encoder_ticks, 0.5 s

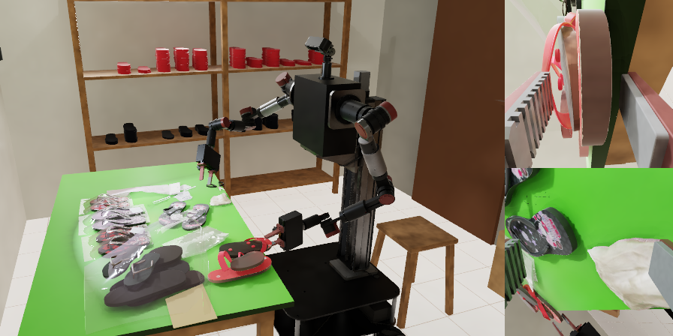R joints 139 -51 -135 -90 -101 -67 -98, 479 -251 88, 32 60 -74, -65 -43 -63, 62. L joints -60 -97 124 -74 132 62 -38, 367 268 11, 96 25 -8, -8 -2 -100, 33. Camera 953 1674 868, -33 -88 -34, -94 35 0
3634,1469,517,1028,898,1287,934,62,1363,943,3456,1204,3548,2750,1619,33

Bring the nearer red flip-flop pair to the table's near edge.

3632,1474,519,1017,890,1274,962,61,1328,945,3455,1280,3580,2806,1564,32
